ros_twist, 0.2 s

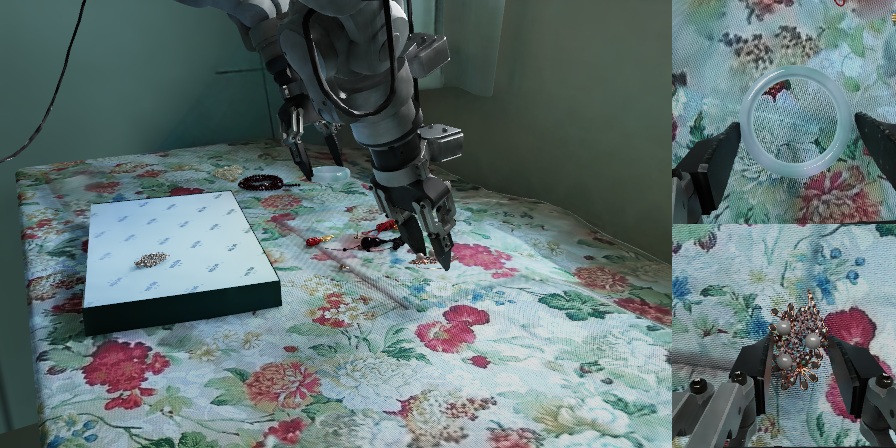R 613 -178 59, 41 10 -91, 23 -97 0, 38. L 643 176 59, 18 -39 -90, -90 -43 1, 71. Camera 219 -740 367, 41 84 -37, 90 -44 0

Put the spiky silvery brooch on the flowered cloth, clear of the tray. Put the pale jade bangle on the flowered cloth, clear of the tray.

right_twist: {linear: {x: -0.059, y: -0.120, z: -0.003}, angular: {x: -0.01, y: 0.04, z: -0.15}}
right_gripper: {position: 0.031}
left_twist: {linear: {x: 0.092, y: 0.121, z: -0.001}, angular: {x: 0.02, y: -0.01, z: 0.34}}
left_gripper: {position: 0.064}
